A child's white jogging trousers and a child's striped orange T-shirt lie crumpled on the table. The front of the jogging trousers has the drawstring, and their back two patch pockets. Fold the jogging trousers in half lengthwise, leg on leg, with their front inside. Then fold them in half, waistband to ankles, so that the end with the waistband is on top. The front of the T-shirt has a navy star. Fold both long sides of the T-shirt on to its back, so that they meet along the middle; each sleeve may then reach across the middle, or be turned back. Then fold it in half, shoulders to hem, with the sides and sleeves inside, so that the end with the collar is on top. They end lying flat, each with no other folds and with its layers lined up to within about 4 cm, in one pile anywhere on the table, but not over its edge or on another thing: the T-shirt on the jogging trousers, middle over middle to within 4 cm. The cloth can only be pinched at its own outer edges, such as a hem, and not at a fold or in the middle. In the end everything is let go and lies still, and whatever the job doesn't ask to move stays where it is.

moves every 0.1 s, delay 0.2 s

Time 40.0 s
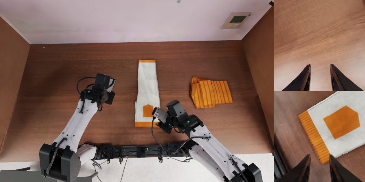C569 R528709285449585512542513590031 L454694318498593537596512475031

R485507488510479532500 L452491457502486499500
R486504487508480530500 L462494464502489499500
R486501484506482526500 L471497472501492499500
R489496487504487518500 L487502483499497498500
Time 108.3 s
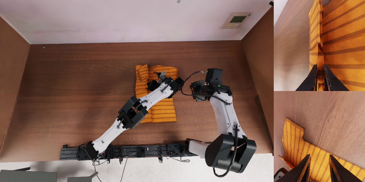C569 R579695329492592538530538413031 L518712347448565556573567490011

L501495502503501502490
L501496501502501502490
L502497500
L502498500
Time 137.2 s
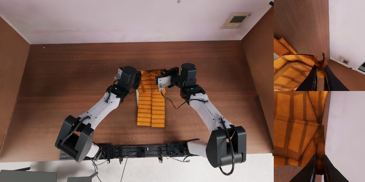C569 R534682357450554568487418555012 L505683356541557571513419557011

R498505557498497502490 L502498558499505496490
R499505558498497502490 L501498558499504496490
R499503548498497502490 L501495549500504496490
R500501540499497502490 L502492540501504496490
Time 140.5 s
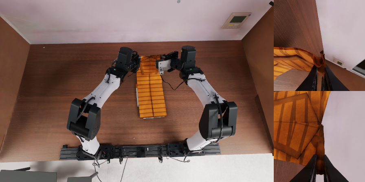C569 R534676370447548570488414550012 L505675369547550573512415551011

R501492445510501498490 L499491445510499503490
R500497445508500499490 L498495444508499502490
R500506446504500499490 L498503445504499502490
R500513448501500499490 L498509447
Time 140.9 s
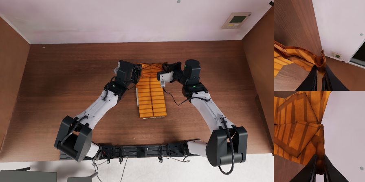C569 R535672352448542574487410542012 L506673352547543577514410542011

R501513457 L498511457500498500490
R501513465499501499490 L496510465
R502510479 L494505480500496499490
R501507488 L494501488501497499490
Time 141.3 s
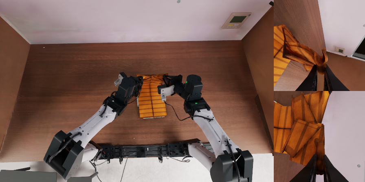C569 R535675338447541574486410540012 L507676337548544576516411542011

R502506494 L494499494501497499490
R502506494 L495500494
R502506494 L495499494
R502506494 L496500494
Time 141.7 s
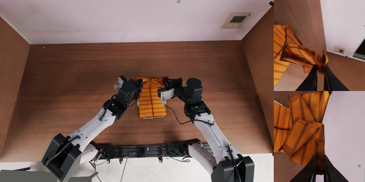C569 R535675337447541574486410541012 L507677336547544576515411543011

R501503496 L497499495
R501501498 L498499497
hold
hold
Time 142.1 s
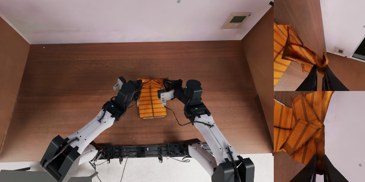C569 R535676335448542574486410541012 L506677334546544577514410542011

hold
hold
hold
hold
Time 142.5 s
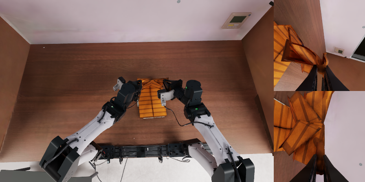C569 R536677335449542575487410541012 L505676334546544578514410542011

hold
hold
R501501490498503500490 L502500491498498500490
R503501481495506500490 L503501481497495500490
R504509469492508500490 L503511467494493500490
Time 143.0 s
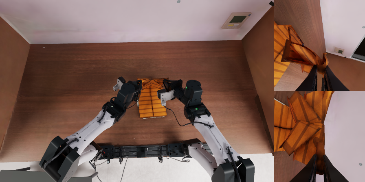C569 R536677334449543574486411543012 L506676334546544578514410542011

R506517463491509501490 L500522461493490499490
R506530462489509501490 L497535460492491499490
R506536464489508502490 L494541463491491499490
R505538469490507502490 L493542469494493500490
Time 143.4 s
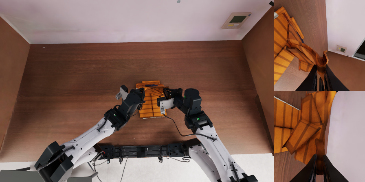C569 R536683320453552572488416553012 L509682320544548576512413548011

R505538472491506501490 L496538473497495499490
R504536476491506501490 L496537476499497500490
R504535478491505501490 L496538478500499501490
R504533477490505500490 L496539477500502503490
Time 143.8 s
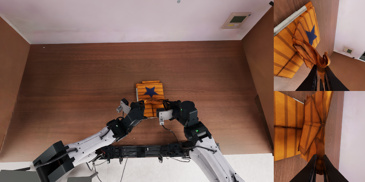C569 R537696309456559568491422562012 L509694309543550575509415551011

R503532474489504499490 L496540474500504504490
R503524478491504499490 L496533476500505504490
R503520481491504499490 L496527480499504504490
R504517487492504499490 L497518488499502504490
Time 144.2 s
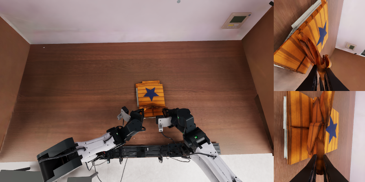C569 R537704301458564564493427568012 L509704300547548574511413549011

R503514492494503499490 L499512493498502503490
R503513494494502499490 L501507498
R503513494495501499490 L501507498
R502513494495500498490 L501507498
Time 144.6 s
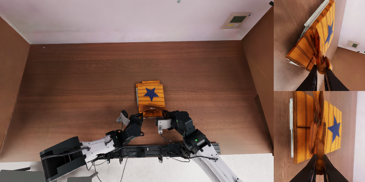C569 R538705299459565564495428569012 L508707297547548574513413548011

R502513494495500498490 L501507498
R502512494495500498490 L501506499
R502511495495500498490 L501504499
R502510495496500498490 L501502499
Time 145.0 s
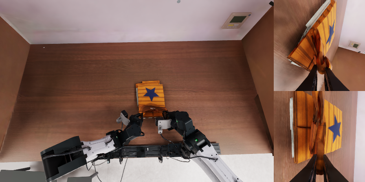C569 R538705299459565564496429570012 L508708297547549573514414549011

R501508496497500499490
R500503498
R496487507504500502490
R496486508505499503490
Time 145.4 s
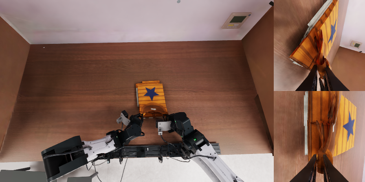C569 R539712296463573558493436576012 L508708297548550572515414550011

R496486508505499502490
R497487506504499502490
R497488505504499502490
R497490504503499501490
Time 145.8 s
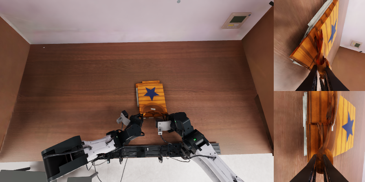C569 R539711296462571559494434575012 L508708297548550572515414550011

R498494503
R499496502
hold
hold
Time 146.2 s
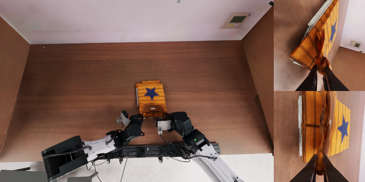C569 R538709297461569560493432573012 L508708297548550572515414550011

hold
hold
hold
hold
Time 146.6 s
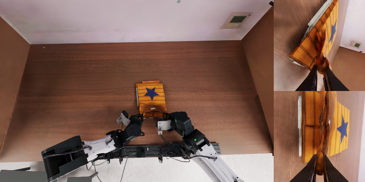C569 R538709297460569560493432573012 L508708297548550572515414550011

hold
hold
R500501500500500500521 L500499500500500500522
R500500500500500500521 L500499500500500500522
R500500500500500500516 L500499500500500500516
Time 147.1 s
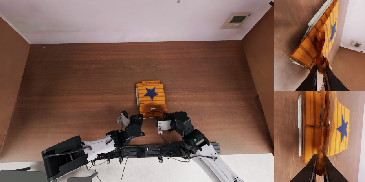C569 R538709297460569560493432573015 L508708297548550572515414550016

hold
hold
hold
hold
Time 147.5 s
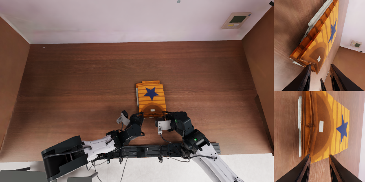C569 R538709297460569560493432573031 L508708297548550572515414550032

hold
hold
hold
hold
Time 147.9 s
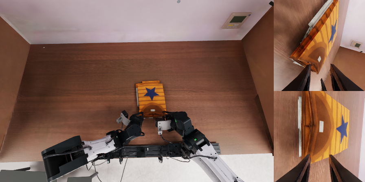C569 R538709297460569560493432573031 L508709297547550572515415550032

hold
hold
hold
hold
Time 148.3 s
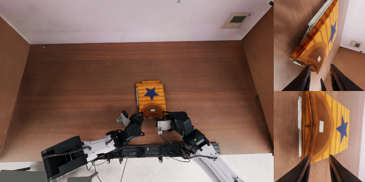C569 R538709297460569560493432573031 L508708297548550572515414550032

R504493494499502500500 L496494494498503502500
R508485489498503500500 L492488487496505504500
R516469493499508500500 L486468488495509504500
R523457501501513499500 L482454493494511504500
R533460511502518497500 L475450503497509503500
R541467517503521495500 L470454509499507503500
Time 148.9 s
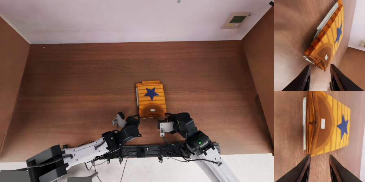C569 R542701294464573558495436577031 L499704292544563565528422556032

R547479519502520492500 L461469510500505506500
R549487518500518490500 L458475511502504507500
R549493518499515489500 L456481511503502507500
R548496517498513489500 L455484512504500508500
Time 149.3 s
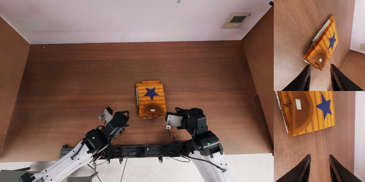C569 R556691301483571568512433573031 L483693296538567563531426560032

R538498514499508491500 L463487510504501507500
R528497511500505493500 L472489508504502506500
R514498506500501496500 L488491505503504504500
R505499503 L499492503503505502500
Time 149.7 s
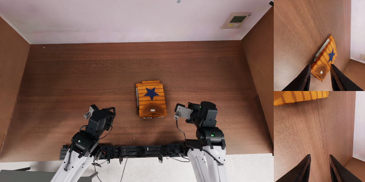C569 R571690306501574568517433572031 L467690299528568568532427560032

L503493502502505501500
L502494502
L501494502
L501494503
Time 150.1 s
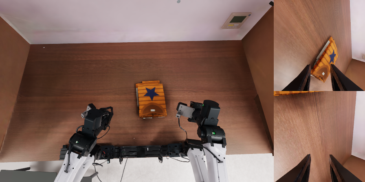C569 R572690307502574567516433573031 L466690299529568567536427558032

L500496502
hold
hold
hold
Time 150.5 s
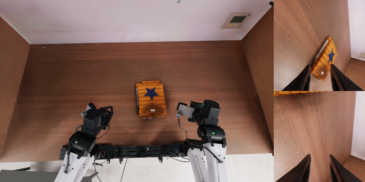C569 R572689307502574568516433572031 L466688299530567568537426557032

hold
hold
hold
hold
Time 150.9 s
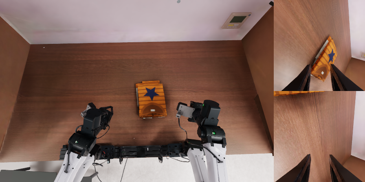C569 R572689307502574568516433572031 L466688299530567568537427557032

hold
hold
hold
hold
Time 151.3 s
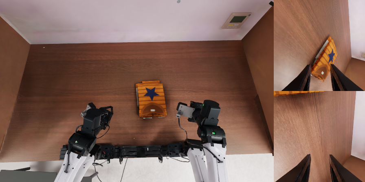C569 R572689307502574568516433572031 L466688299530567568537427557032

hold
hold
hold
hold
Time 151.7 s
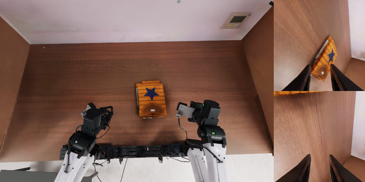C569 R572689307502574568516433572031 L466688299530567568537427557032

hold
hold
hold
hold
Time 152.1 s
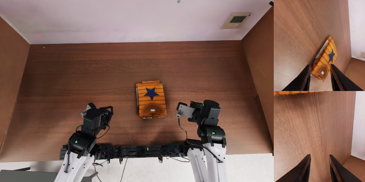C569 R572689307502574568516433572031 L466688299530567568537427557032

done
